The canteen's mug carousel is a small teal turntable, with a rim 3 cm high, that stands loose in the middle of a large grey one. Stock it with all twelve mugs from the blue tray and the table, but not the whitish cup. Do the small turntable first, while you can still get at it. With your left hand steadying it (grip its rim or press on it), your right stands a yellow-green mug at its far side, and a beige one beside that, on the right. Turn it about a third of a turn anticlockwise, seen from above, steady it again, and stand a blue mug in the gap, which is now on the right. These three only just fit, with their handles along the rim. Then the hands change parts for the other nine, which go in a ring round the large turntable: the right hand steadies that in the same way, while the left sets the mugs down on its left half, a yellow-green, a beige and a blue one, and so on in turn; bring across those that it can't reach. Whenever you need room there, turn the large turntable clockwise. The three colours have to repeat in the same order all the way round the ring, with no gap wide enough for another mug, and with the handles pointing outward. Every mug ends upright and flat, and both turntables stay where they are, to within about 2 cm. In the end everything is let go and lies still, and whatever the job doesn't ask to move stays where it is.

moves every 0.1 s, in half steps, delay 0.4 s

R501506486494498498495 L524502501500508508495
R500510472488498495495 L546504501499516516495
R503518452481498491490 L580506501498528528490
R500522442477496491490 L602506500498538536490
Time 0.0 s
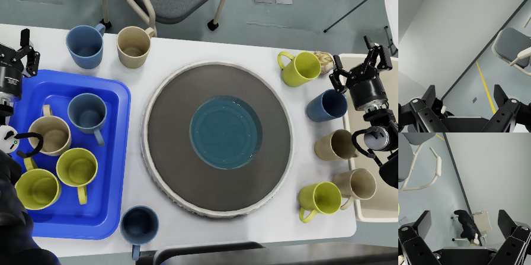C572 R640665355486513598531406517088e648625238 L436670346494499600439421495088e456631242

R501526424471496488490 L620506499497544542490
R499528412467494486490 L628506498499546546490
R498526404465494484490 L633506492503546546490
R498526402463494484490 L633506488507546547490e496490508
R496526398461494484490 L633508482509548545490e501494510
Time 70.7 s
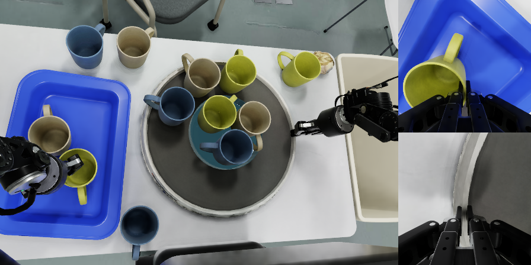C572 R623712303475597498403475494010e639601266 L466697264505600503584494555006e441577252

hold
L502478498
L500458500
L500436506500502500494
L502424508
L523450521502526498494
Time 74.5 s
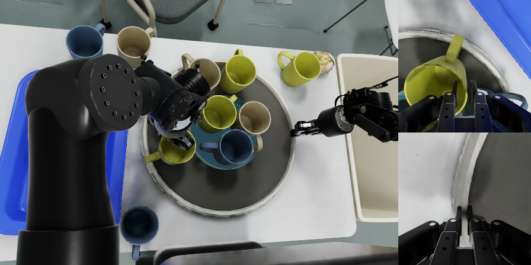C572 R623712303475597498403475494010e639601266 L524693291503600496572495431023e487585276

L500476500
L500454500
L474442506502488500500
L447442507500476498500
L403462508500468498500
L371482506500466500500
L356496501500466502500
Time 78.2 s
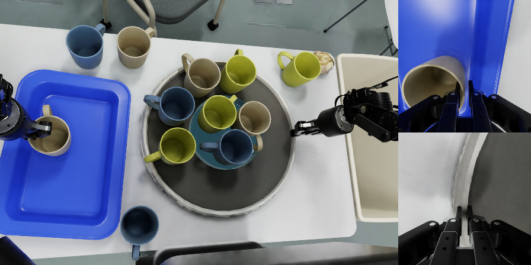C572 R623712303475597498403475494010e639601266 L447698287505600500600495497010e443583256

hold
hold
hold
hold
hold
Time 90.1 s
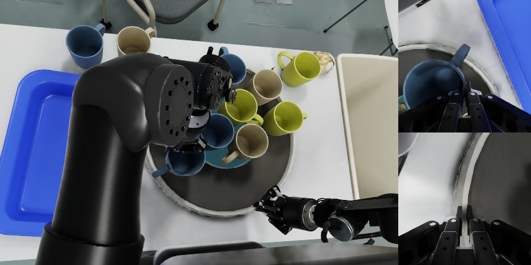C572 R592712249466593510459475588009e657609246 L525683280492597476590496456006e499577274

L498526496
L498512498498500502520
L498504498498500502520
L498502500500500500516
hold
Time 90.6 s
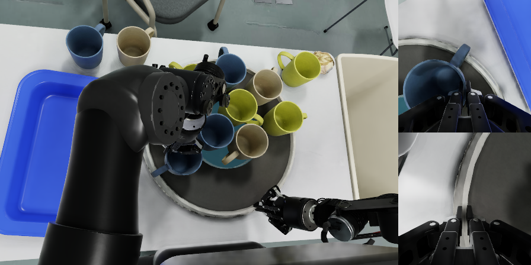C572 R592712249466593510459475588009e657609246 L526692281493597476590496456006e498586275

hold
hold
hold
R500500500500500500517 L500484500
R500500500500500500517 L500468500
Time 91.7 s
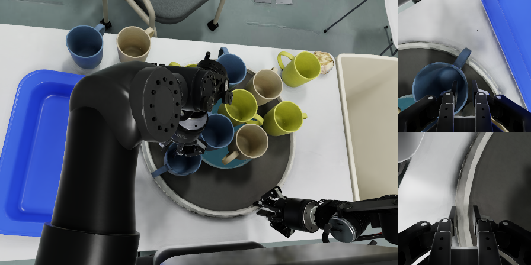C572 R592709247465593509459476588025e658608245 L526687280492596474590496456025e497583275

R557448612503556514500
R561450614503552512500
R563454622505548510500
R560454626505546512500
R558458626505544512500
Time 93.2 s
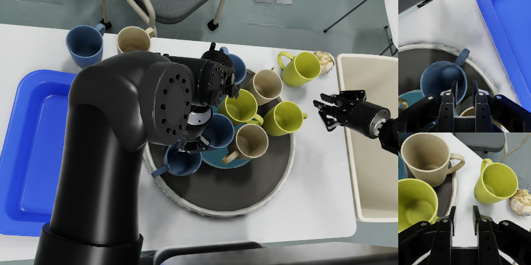C572 R626681322473578556576482562025e665595242 L525680281492597475590496456025e498575274

R512516567505544518500
R504516538503532514500
R499510524503522510500
R499504510502510506500
R498500504
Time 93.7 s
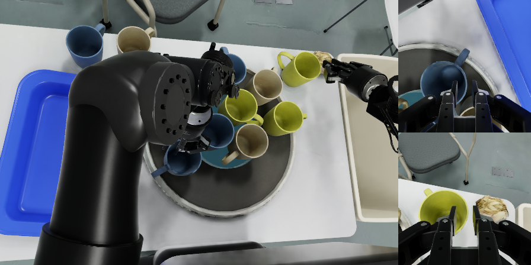C572 R636684350489572569598496519025e653608252 L525680281492597475590496456025e498575274

R500496504
R502496504
R500496504
R498496504
R498496502
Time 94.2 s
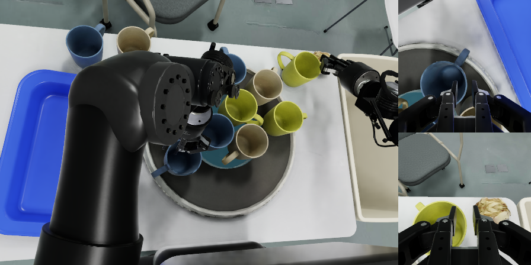C572 R637686354494570571600502506025e647612255 L525680281492597475590496456025e498575274

hold
hold
hold
hold
R504516498
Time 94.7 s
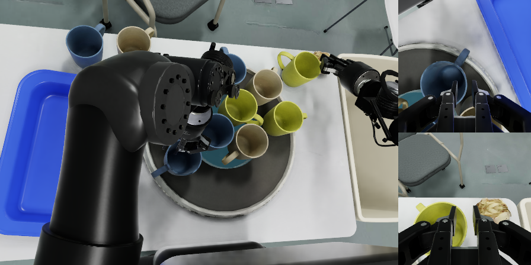C572 R636686354494570571600503506025e647612255 L525680281492597475590496456025e498575274

R502534496
R496546494
R494548496
R494538498
R492528500
R494516500500500500475
R494506498498500500475
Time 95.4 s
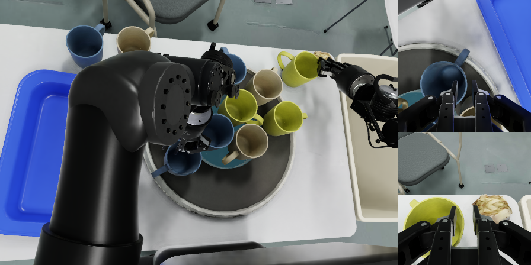C572 R638692354494570571600503506025e644614256 L525680281492597475590496456025e498575274

R496500500498498500486
R498498500500498500492
R500498500500500498492
R500500498500500500492
R500502496
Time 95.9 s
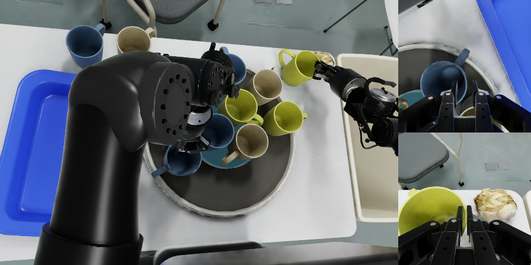C572 R637696354494570571600503506008e638616258 L525680281492597475590496456025e498575274

R502504496
hold
hold
hold
hold
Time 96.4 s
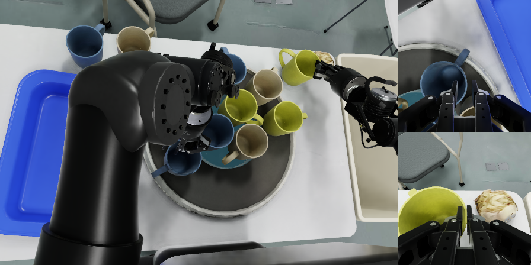C572 R637696354494570571600503506008e639616258 L525680281492597475590496456025e498575274

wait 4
R500478500
R500456500
R506428502502498498492
R508416500500496498492
R491408489498474496492 L506488502498488498500
R475404476496452492492 L514474505496478494500
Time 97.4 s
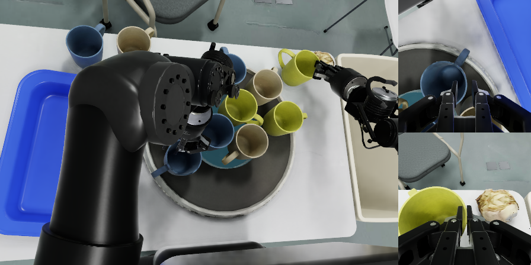C572 R636694353493571570600503506008e642614257 L525680281492597475590496456025e498575274

R454406461496444492492 L519452513495464490500
R437410450498444492492 L525436516493452488500
R415428441500444496492 L533426520493442488500
R408442438500446498492 L537420520491438487500
R400458436500450498492 L539422516491438485500
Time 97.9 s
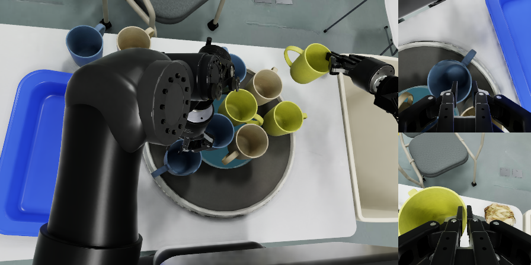C572 R630674349478573565595501530008e655603252 L528677280498596471594492467025e497573274

R394464437500452500492 L541424515491438485500e485444477
R390474435500452502492 L548432509489438487500e491448475
R390480435500452504492 L558438509489438489500
R386484433500452506492 L562450504487438491500
R386486433502454506492e474488532 L568458504485440491500
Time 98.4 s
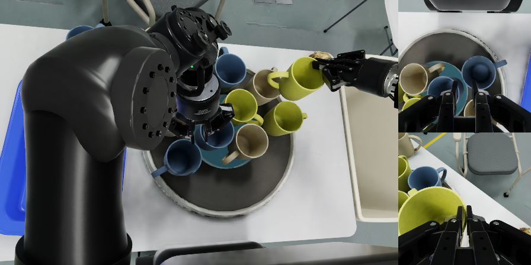C572 R606659332452574547570500572008e661592251 L539658283527591469595479522025e492561271

R397488440502458506492e472488534 L564472504482446493500
R411488449502464504492 L556484505482452495500
R434490466502474504492 L540492502486466497500
R452494473502480504492 L526496500490478499500
R477496489502490500492 L514498501494490500500e490508505
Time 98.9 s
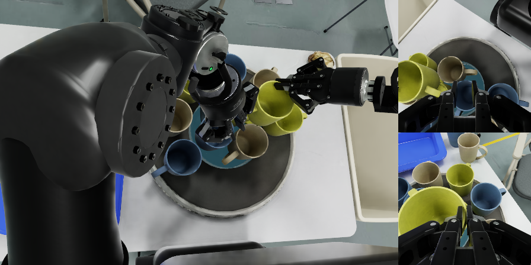C572 R578656314434572522534503594008e657590256 L555645285550584480565478573025e491552266

R492498498e496488508 L506500498e488508505
Re498488504
R502498504
R502496504
R502496504
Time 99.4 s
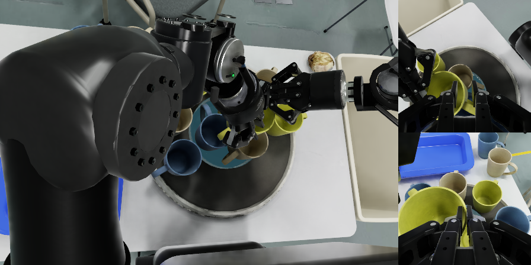C572 R566654307430570510516503599008e653591261 L563644285556582485547485587025e491552266

hold
hold
hold
hold
hold
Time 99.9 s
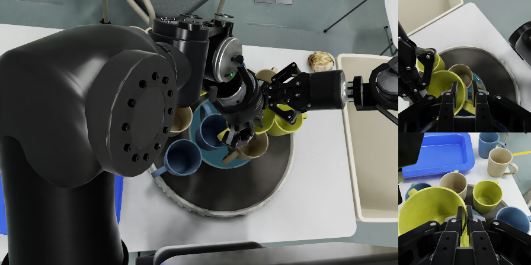C572 R566654307430570510516502599008e652589261 L563644285556582485546485587025e490552266

L504484496496490500500
L508468494492480500500
L518478501486468497500
L523498509482460497500e484512507
L516532507486470499500e485534521
L506554504490482499500
L500558498494492502500
L500550496
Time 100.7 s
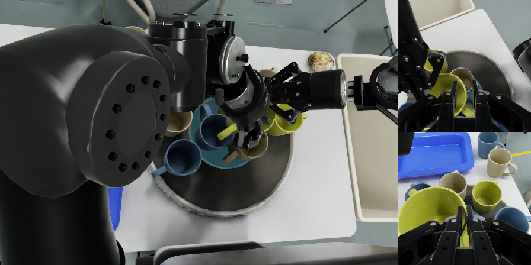C572 R566654307430570510516502599008e652589261 L566640286559580489529492595025e489551265

L500538496e493536516
L500532498e487536515
L500518500498498500475
L500506500498498500475
L502498500500500498487
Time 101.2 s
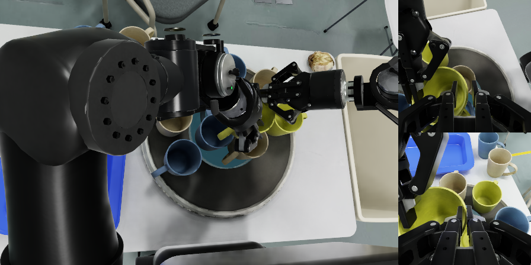C572 R566654307430570510516502599008e652589261 L567651287560580491518497598025e488559270

L500496500500500498491
L500496500500500500491
L502498498500500500492e492506502
Le492506502
hold
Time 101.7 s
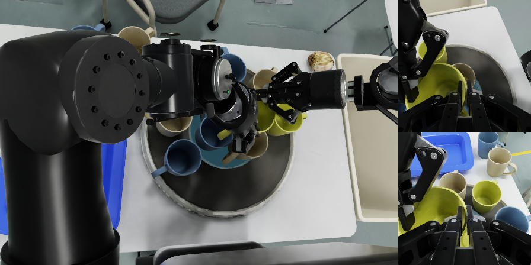C572 R566654307430571510516502599008e652589261 L567654287560579491518497598009e486563272

hold
hold
hold
R500502500500500500518
R500500500500500500518
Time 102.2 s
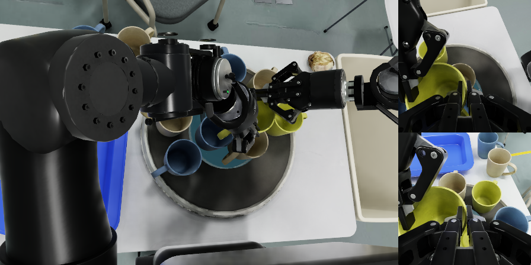C572 R566654307430571510516502599008e652589261 L567654287560579491517497598009e485564272

R500500500500500500515
hold
hold
hold
hold
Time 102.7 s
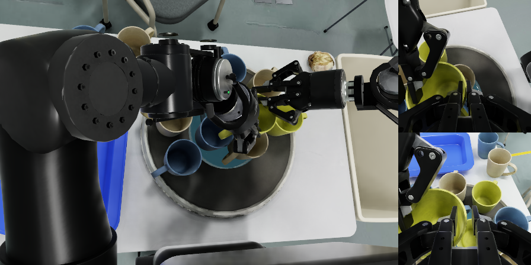C572 R566654307430570510516502599024e652589261 L567653287560579491518497598008e485564272

R500478500
R500454500
R512446505498514504500
R524454505496528508500
R564484498489546511500e558476439
R599506492485558513500e569474416
R625546488485560509500
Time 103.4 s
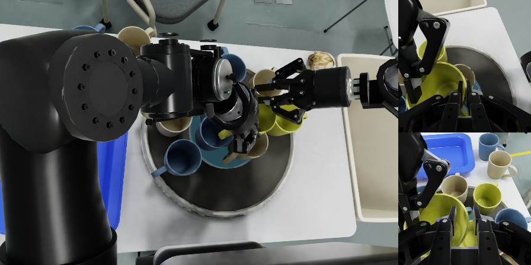C572 R566649307430570510518503598025e654587260 L567653287560579491518497598008e485564272

R625566482487558509500
R618588473486554507500
R610596471486550507500
R602604468488550507500
R600608468488550507500
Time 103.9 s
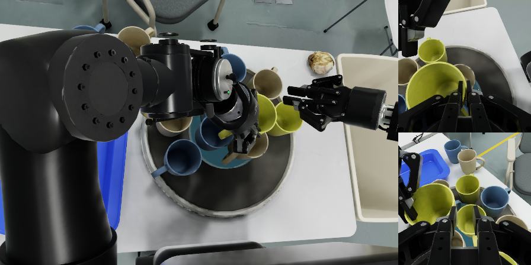C572 R584649306432564535557516581025e666583244 L567653287560579491518497598008e485564272

R588612463487550509500
R582616465490552507500
R570622462489554509500
R560622464489556511500
R534606470491550511500
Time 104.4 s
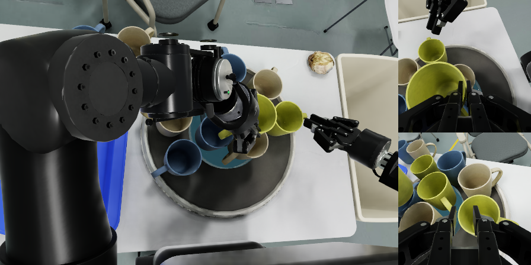C572 R610672301448563558585529545025e671587232 L567653287560579491518497598008e485564272

R513588481493544512500e468586472
R492564492498528508500e469568478
R486552493498516504500
R482542499498506502500
R484536501
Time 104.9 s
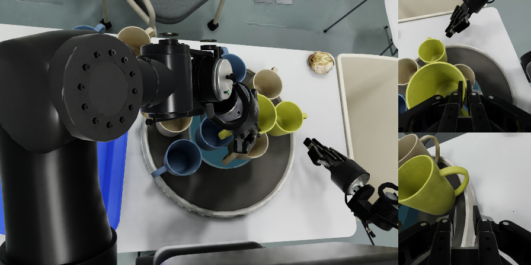C572 R626700295474564572592538500025e667605228 L567653287560579491518497598008e485564272

R488520501500500500495
R494506502500500500495
R500500502500500500495
R502498502500500500495
R502498502502500500495
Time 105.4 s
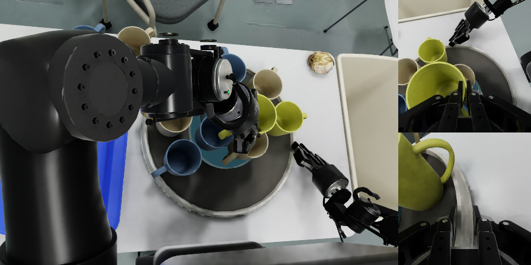C572 R623711294480565574591541489025e661617226 L567653287560579491518497598008e485564272

R502498502502500500495
R502500502500500500495
R500500500500500500495
R500500500500500500495
R500500500500500500495
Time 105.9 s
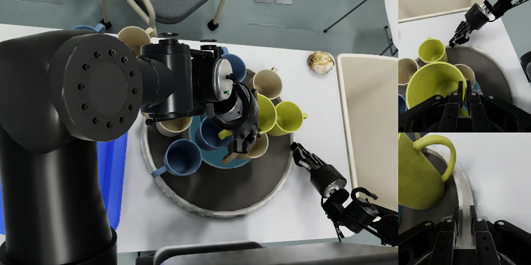C572 R623712294480564574591541489016e660617226 L567653287560579491518497598008e485564272

R502500500500500500495
R502500500500500500495
R500500500500500500509
hold
hold
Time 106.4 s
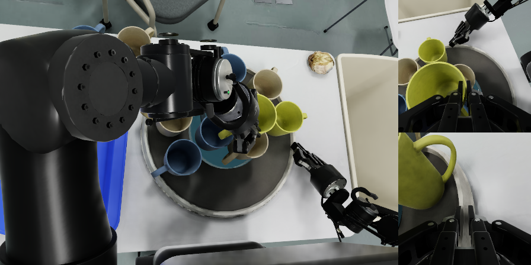C572 R623712294479564574591541490012e660617226 L567653287560579491518497598008e485564272

hold
R499500486500508500500
R498500474500514500500
R493504453498520500500 L490500493
R491504443498526500500 L479500487
R486506437494526502500 L467498480
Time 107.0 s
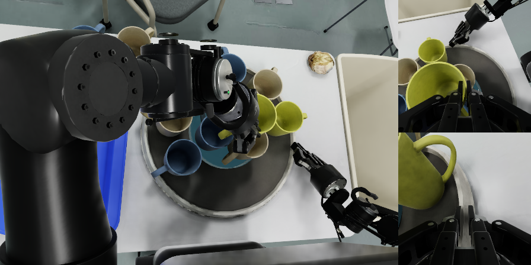C572 R623711294480564574590541489012e660618225 L567653287560579491518497598008e485564272

R482506437492526504500 L461496476500500502493
R480506439488524505500 L452496469e451492489
R476506438484522507500e490514461 L444496463498500502493e443492485
R474506440479518511500e494508462 L436502458
R470506440475516515500 L431506456
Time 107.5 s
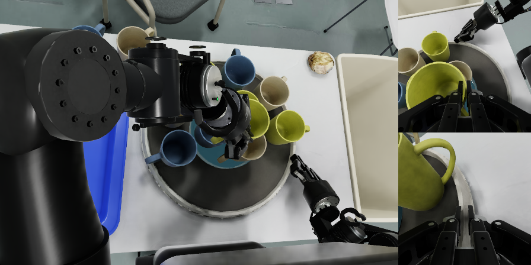C572 R621711283495564576586541471012e659620220 L562654283560580491518498598008e481562271

R467506446471514516500 L435516456500500500493
R469504450471512520500 L438526458
R469504456473510520500 L450548467
R470502460477508519500 L461564476
R478502471483506515500 L479570485498500498493
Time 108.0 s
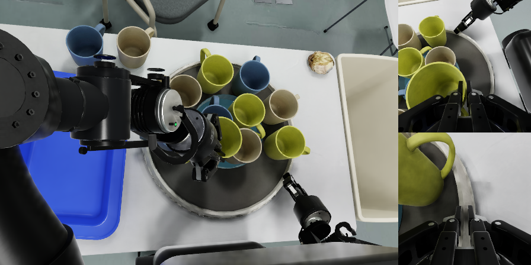C572 R614712270501576565576542449012e657622214 L546656272558581489519500598008e468561267

R483502479487504511500 L491568491500502498493
R495502488494502506514 L498560496500502498493
R498502494498500502514 L500552496500502496493e499552512
R507480490498500500509e515482511 L502538498e498542506
R513458485e527466512 L504528498
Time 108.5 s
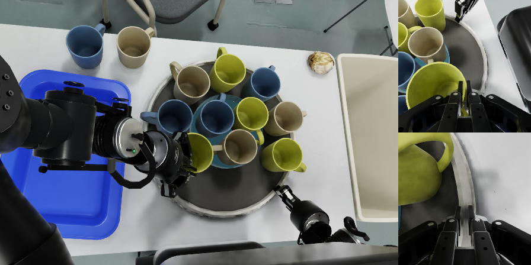C572 R607712261493587549564541436012e659620213 L536670266559580490519498598008e462568267

R543456493500480502500 L506514498
R570466498498464504500 L504504498
R609478517496462502500
R622488533498462502500
R610492573500460500500
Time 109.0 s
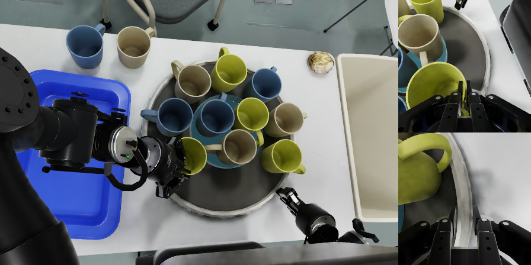C572 R608708258489588546564541436025e663615214 L536680266560580490520498598008e463578270

R584496597498460502500
R529494624502462506500
R490500628502464506500
R455506613501464510500
R448510597499466510500
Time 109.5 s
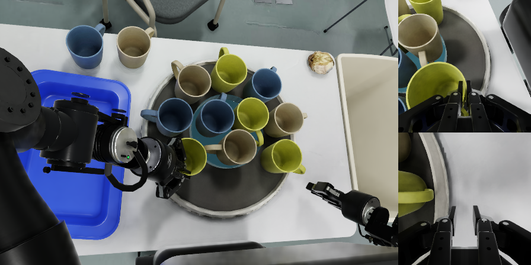C572 R631704265469589534581543460025e672596220 L536680266560580490520498598008e463579270

R455522555498478506500
R462530532500488504500
R472536504500494502500
R474532504
R482520499500498502495e485508517
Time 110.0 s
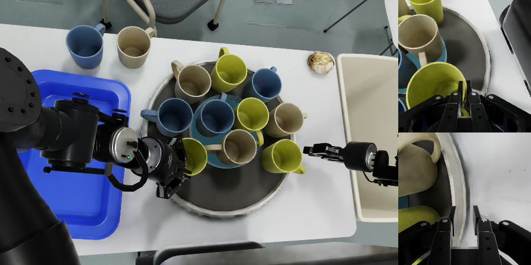C572 R628706290456587521587547486025e665605236 L536680266560579490520498598008e463579270

R490508497498498500495e493498514
R498498504500498498495
R496498504500500500495
R498498502500500502495
R498498502500500502495
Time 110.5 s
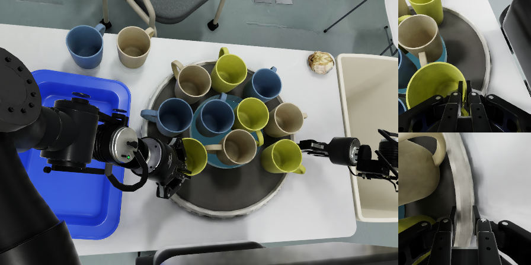C572 R623713292454587519587548489023e659610242 L536680266560579490520498598008e463579270

R498500500500498500495
R498500500500500500495
R498500500500500500495
R498500498500500500495
R498500498500500500509
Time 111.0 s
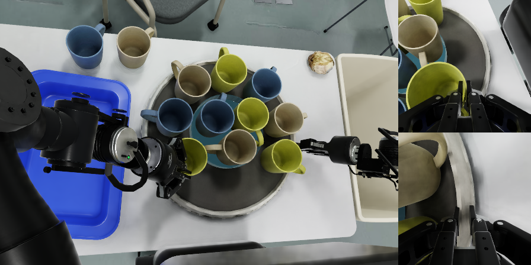C572 R622713292454587519587549490015e659610242 L536680266560579490520498598008e463579270

hold
hold
hold
L498518502506502500493
L496536504514502501493
